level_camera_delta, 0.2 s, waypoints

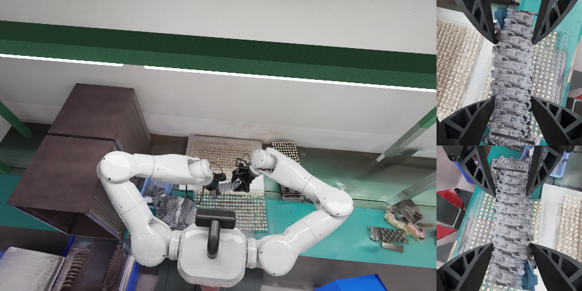R 118 1135 505, -47 88 -8, -17 0 99, 46. L 28 1140 487, 33 94 12, 22 4 -97, 52. Camera 1457, 2 84 54, 100 -3 0

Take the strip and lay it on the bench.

R500500500500501500489 L495490495500500500514
